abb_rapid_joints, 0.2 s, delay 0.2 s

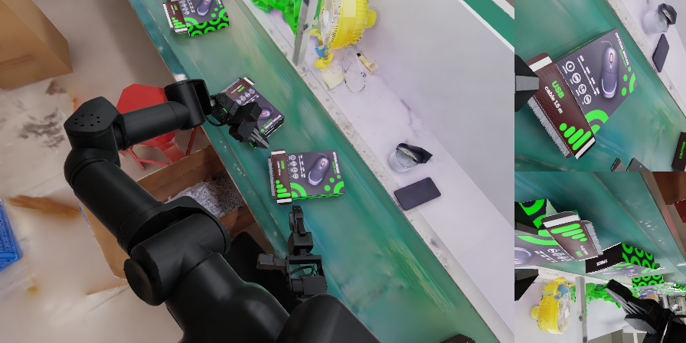R joints 14 -15 51 -114 88 3 19, 259 155 114, 59 74 -32, 29 18 94, 34. L joints 38 74 13 -95 36 -8 -55, 337 385 127, 27 -71 -66, -93 -36 0, 0. Camera 93 144 920, 20 22 -95, 74 -67 0
T_ROB_R: MoveAbsJ [14.1,-15.3,50.6,-114.0,88.0,2.6,18.6], vmax, fine, tool0;
T_ROB_R: g_MoveTo 33.8;
T_ROB_L: MoveAbsJ [38.0,74.3,13.1,-94.7,36.0,-8.2,-55.2], vmax, fine, tool0;
T_ROB_L: g_MoveTo 0.0;

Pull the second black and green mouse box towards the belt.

T_ROB_R: MoveAbsJ [12.2,-13.4,53.3,-112.5,95.0,1.0,23.5], vmax, fine, tool0;
T_ROB_R: g_MoveTo 34.0;
